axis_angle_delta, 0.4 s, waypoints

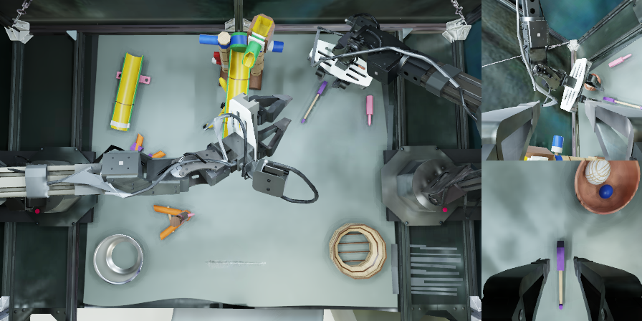R 267 -230 53, 0 0 -100, -50 -86 0, 25. L 132 -82 303, 50 -78 -36, -62 -3 -79, 42. Camera 3 -2 854, 7 0 -100, 0 -100 0

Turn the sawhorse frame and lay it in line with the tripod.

right position: 0.1 0.1 0.1; rotation: 0.43 -0.73 0.54 0.2; gripper: 2.6
left position: -8.7 3.6 -6.9; rotation: 0.99 -0.13 0.03 26.0; gripper: 4.2
